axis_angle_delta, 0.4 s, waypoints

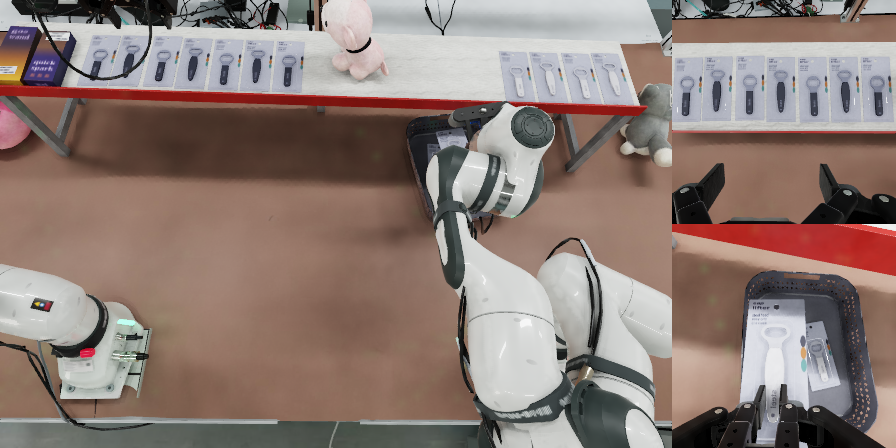R 361 -344 224, 39 -2 -92, 16 -98 9, 17. L 460 310 520, 24 0 -97, -2 -100 0, 88. Camera -165 -25 1075, 40 -2 -92, 0 -100 2

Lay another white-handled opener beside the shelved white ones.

right position: -1.8 -2.0 10.9; rotation: 0.19 -0.67 -0.72 10.2; gripper: 0.0
left position: 0.0 0.0 0.0; gripper: 8.9
